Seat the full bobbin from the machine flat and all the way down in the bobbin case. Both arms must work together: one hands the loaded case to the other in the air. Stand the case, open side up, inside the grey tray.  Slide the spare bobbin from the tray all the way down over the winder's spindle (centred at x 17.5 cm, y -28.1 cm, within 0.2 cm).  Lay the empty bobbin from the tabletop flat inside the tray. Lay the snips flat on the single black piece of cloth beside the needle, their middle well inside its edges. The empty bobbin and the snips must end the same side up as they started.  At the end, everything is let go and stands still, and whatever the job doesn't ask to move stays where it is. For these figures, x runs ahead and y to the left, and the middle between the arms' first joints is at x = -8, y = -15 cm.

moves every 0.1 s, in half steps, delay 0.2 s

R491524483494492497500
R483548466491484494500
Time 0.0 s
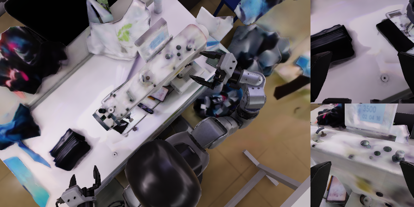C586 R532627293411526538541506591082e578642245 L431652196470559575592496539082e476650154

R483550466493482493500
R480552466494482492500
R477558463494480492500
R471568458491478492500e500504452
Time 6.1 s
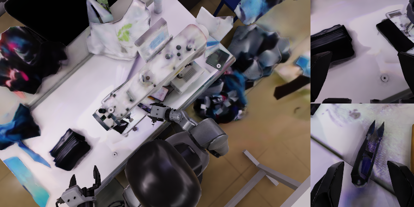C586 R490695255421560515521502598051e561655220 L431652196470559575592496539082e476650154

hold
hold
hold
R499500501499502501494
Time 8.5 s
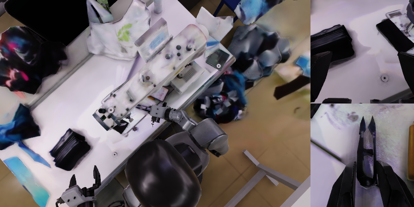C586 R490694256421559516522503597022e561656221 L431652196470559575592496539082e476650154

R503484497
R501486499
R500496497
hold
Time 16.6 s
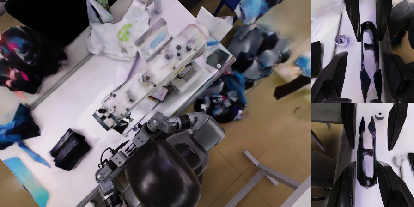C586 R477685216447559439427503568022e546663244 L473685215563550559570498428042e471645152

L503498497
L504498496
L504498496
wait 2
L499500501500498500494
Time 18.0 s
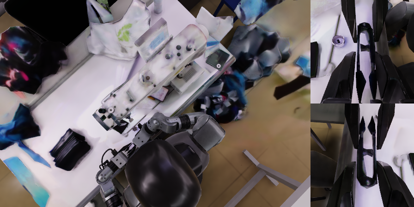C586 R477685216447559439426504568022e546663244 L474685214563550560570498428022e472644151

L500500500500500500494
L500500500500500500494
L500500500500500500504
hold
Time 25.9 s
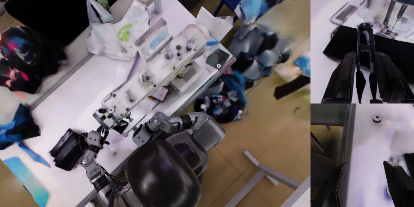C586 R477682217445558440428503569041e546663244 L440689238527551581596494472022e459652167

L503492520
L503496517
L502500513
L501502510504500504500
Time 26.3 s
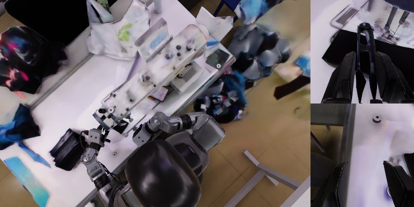C586 R477682217445558440428503569041e546663244 L441689241526551582596494473022e459653168

L497502509
L497502509
L499504507
L500502508
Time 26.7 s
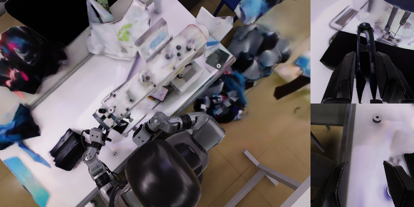C586 R477682217445558440428503569041e546663244 L441690242525551582596495473022e460654169

L499502510
L499502510
L499502510
L499502510
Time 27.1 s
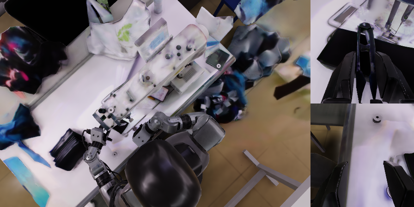C586 R477682217445558440428503569041e546663244 L442692242525551582596495473022e460655169

L499502510
L499500510
L499498507
L499494507
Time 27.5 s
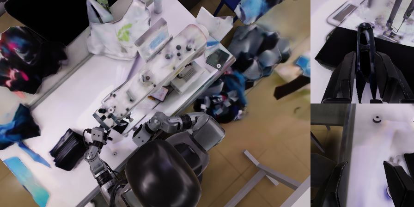C586 R477682217445558440428503569041e546663244 L442693242525551582596495474022e460655170

L499494507
L499494507
L499494507
L499494507
L500496506
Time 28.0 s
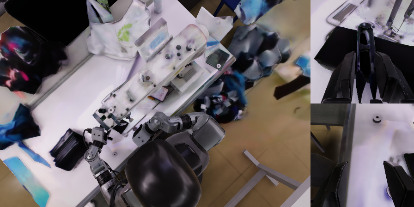C586 R477682217445558440428503569041e546663244 L442693242525551582596495473022e460655170

L500496503
hold
hold
hold
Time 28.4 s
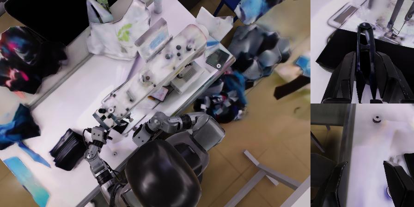C586 R477682217445558440428503569041e546663244 L442693243525550583596496473022e460656170

hold
L500500500500500500516
L500500500500500500516
L500500500500500500511
hold
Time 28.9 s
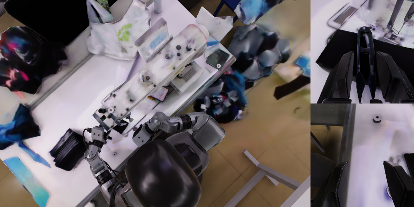C586 R477682217445558440428503569041e546663244 L442692243525550583596496473031e460656170

hold
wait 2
L497490497
L496478493
L494470489
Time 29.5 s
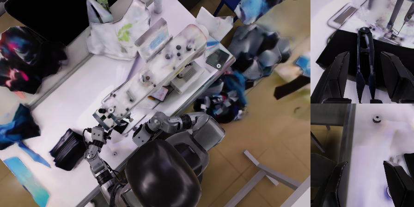C586 R477682217445558440428503569041e546663244 L442692243525550583596497473037e460655170

L496476490
L496480484501500501500
L493480479
L491480477
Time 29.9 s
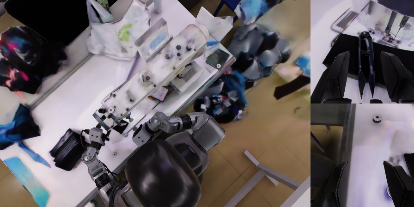C586 R477682217445558440428503569041e546663244 L441688242525550583596497473037e460654168

L493486476503502500500
L497494472
L498498465
L497500463
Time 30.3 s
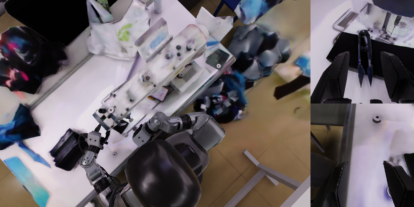C586 R477682217445558440428503569041e546663244 L440686239525550583596498472037e460652166

L497498463501502501500
L497498466
L495500462
L496500470
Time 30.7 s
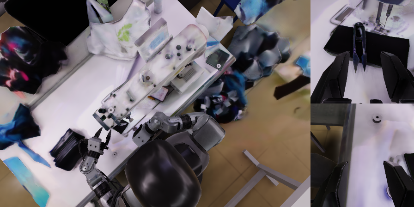C586 R477682217445558440428503569041e546663244 L441686232527549583595498470037e462650162

L497498472500500500500
L497500469
L498502462
L498500462499500499500
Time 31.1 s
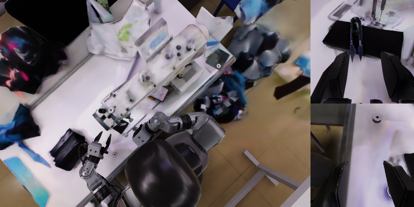C586 R477682217445558440428503569041e546663244 L441686228528549583595499469037e463649159

L498500462
L498500462
L500500460
L500500463499500499500
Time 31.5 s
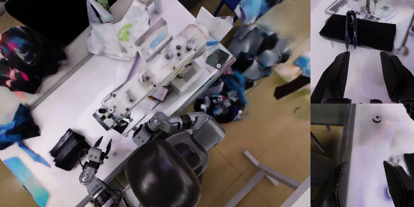C586 R477682217445558440428503569041e546663244 L442686222529549582595498468037e465648157

L498498465
L498500462
L500500460
L500500460499500499500
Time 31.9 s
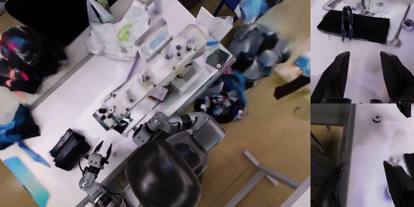C586 R477682217445558440428503569041e546663244 L443686216530549582594498467037e467646155

L500500460
L501502459
L501502459
L501502462
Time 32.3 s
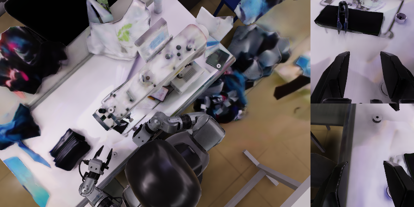C586 R477682217445558440428503569041e546663244 L443685211531549582594498466037e468645153

L500502475
L501502476499498499500
L504504473
L503506469
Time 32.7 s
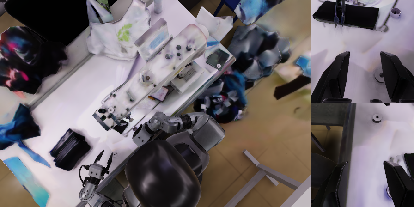C586 R477682217445558440428503569041e546663244 L444685206531549582594498465037e470644152

L503506472e499484493
L501506473e496482493
L505508475497498497500
L504508479
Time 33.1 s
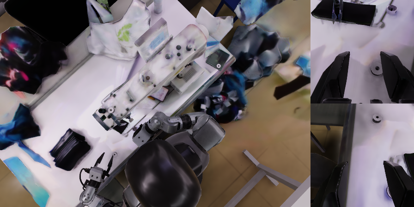C586 R477682217445558440428503569041e546663244 L444685203531549581594499465037e470644151

L503506477
L504506479
L504506479
L503506480
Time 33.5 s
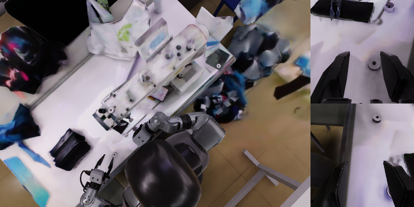C586 R477682217445558440428503569041e546663244 L445686201531549581594499465037e470642151

L501506479499498499500e493486496
L500506480e491484497
L504510484
L506512489497496497500
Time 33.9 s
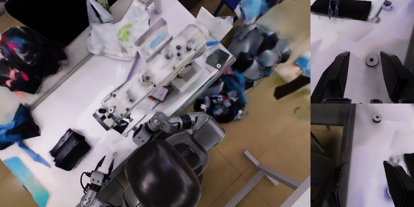C586 R477682217445558440428503569041e546663244 L445686199532549581593499464037e470642150

L504512490496496499500
L504514490
L506514489494498497500
L506514489
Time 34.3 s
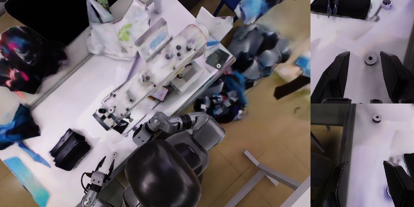C586 R477682217445558440428503569041e546663244 L446687199532548582593499464037e469641150

L506514489
L504514490
L503512489
L503510489e494494500
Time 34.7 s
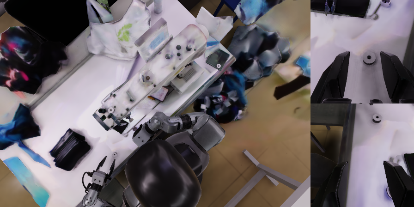C586 R477682217445558440428503569041e546663244 L446688199532549581593499464037e469641150

L503508489e496492499
L501506490
L501506490
L501504490
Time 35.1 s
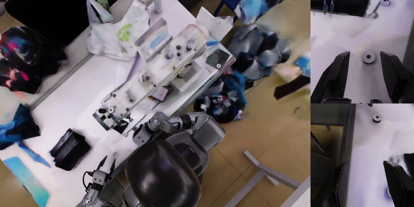C586 R477682217445558440428503569041e546663244 L446689199532549581593499463037e469641151

L500502494
hold
hold
hold
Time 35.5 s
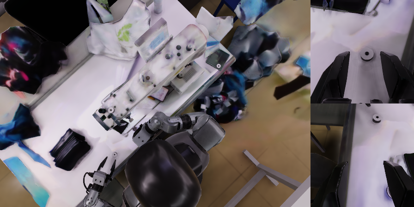C586 R477682217445558440428503569041e546663244 L447689197532550581594497465037e469641150

L501506501
L504510504
L504512507
L506512506
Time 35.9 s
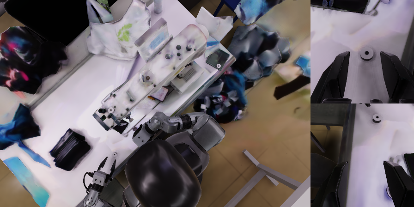C586 R477682217445558440428503569041e546663244 L447690197531550581594497465037e469641151

L506512506
L504510504
L504510504
L504508504
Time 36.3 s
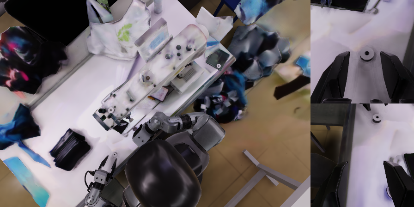C586 R477682217445558440428503569041e546663244 L447692198531550581594497465037e469642151

L506508506
L506508506
L504508507
L503510506
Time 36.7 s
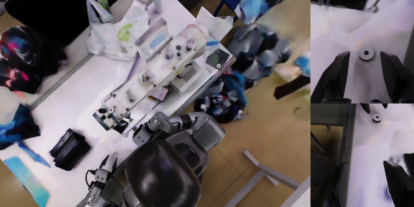C586 R477682217445558440428503569041e546663244 L448693199531550581594497465037e469643152

L503510506
L506510506
L506508506
L506508506
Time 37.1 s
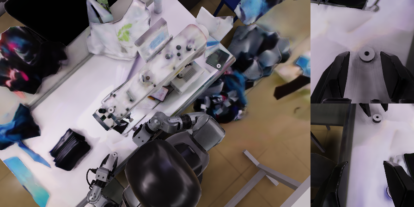C586 R477682217445558440428503569041e546663244 L448694200531550581594497465037e469644152

L504506504
L503504503
L503502503
L503502503
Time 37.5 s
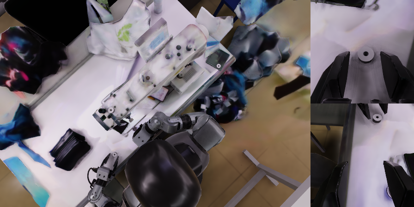C586 R477682217445558440428503569041e546663244 L448695200531550581594497465037e469645153

L503502503
L503502503
hold
hold
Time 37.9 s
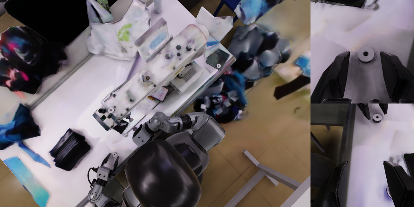C586 R477682217445558440428503569041e546663244 L448695200531550581594497465037e469645153

hold
L500502503
L501502504
L501502504500500500494
L501502501500500500494
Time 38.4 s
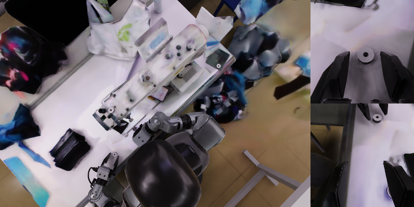C586 R477682217445558440428503569041e546663244 L449696200532550581594497465037e469646153

L501500501501500499488
L501500501501500499488
L500500500500500500488
L499498501500500500488
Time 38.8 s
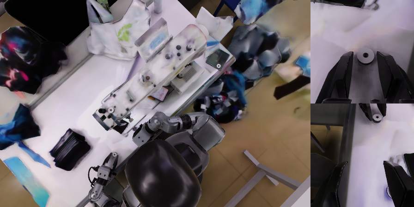C586 R477682217445558440428503569041e546663244 L449696201532550581594497465028e469646153

L499498501501500501489
L500498500500500500490
L500498500500500500494
L500500500500500500494
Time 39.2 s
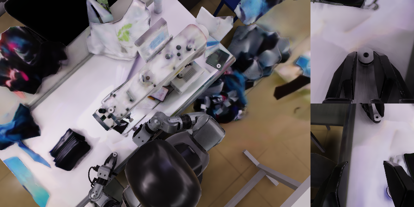C586 R477682217445558440428503569041e546663244 L449696201532550581594497465019e469646153

L497496500500500500494
L499492499500500500504
L499486499
L499478501
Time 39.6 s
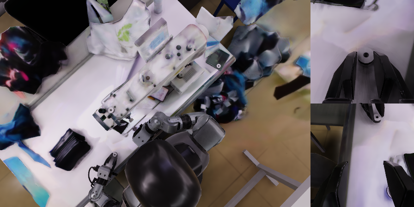C586 R477682217445558440428503569041e546663244 L449696201532550581593497465019e469645153

L493472496
L491470492
L491480492
L494488497
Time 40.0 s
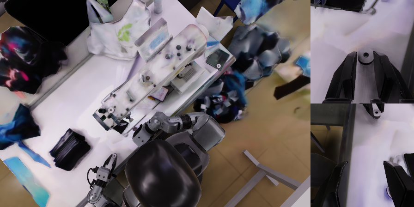C586 R477682217445558440428503569041e546663244 L449692200532550580593497465019e469643151

L497496500
hold
hold
hold
